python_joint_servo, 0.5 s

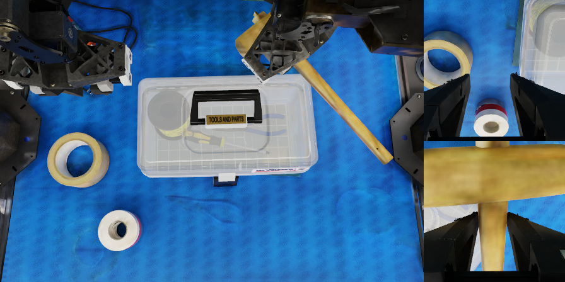R joints -8 4 2 -16 87 42, 107 -107 224, 27 -9 -96, 62 -75 24, 22. L joints 7 -15 21 2 85 -87, 37 191 227, 3 1 -100, 5 -100 -1, 29. Camera -138 10 678, 20 0 -98, 1 -100 0
right.servo_j([-0.137, 0.074, 0.037, -0.278, 1.511, 0.739])
right.gripper.move(0.022)
left.servo_j([0.116, -0.266, 0.367, 0.033, 1.481, -1.512])
left.gripper.move(0.029)

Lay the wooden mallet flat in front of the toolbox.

right.servo_j([0.020, 0.129, -0.053, -0.280, 1.513, 0.688])
right.gripper.move(0.000)
left.gripper.move(0.030)
